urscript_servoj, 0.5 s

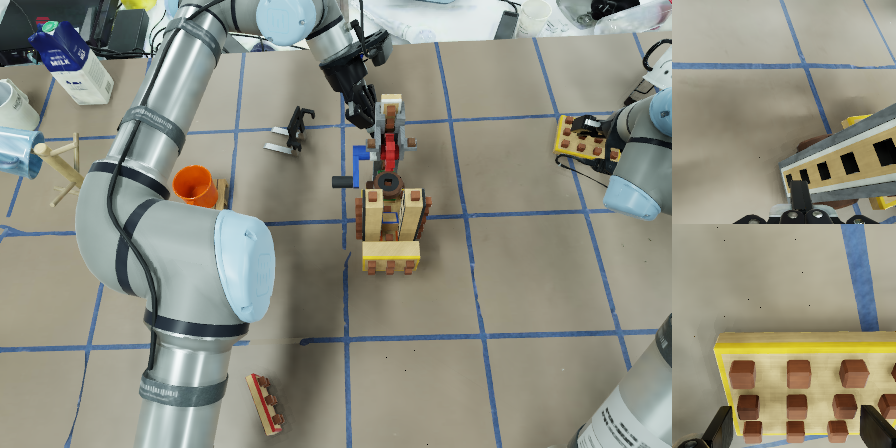R joints 65 -54 105 -173 -87 -184, 708 -544 30, 47 -18 -87, 35 94 0, 84. L joints -104 -158 -20 -119 59 94, 686 -74 105, -50 -42 -76, -87 27 41, 0. Camera 177 -20 802, 42 4 -91, -2 -100 -5
servoj([1.1301, -0.9366, 1.8357, -3.0213, -1.5259, -3.2146]) # right
rq_move(9) # right
servoj([-1.8092, -2.7528, -0.3534, -2.0730, 1.0222, 1.6464]) # left
rq_move(255) # left

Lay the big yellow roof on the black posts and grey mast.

servoj([1.1315, -0.9210, 1.8265, -3.0288, -1.5266, -3.2127]) # right
rq_move(10) # right
